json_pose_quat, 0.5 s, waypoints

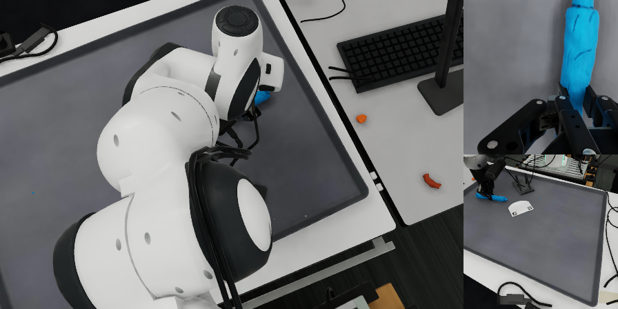R 571 -151 16, 0 0 -100, 96 27 0, 21. Camera 153 27 1006, 31 -12 -94, -37 -93 0
{"arm": {"position": [0.571, -0.151, 0.016], "rotation": [0.001, 0.606, 0.795, 0.000], "gripper": 0.021}}

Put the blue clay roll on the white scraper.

{"arm": {"position": [0.564, -0.127, 0.051], "rotation": [-0.001, 0.607, 0.795, 0.002], "gripper": 0.000}}
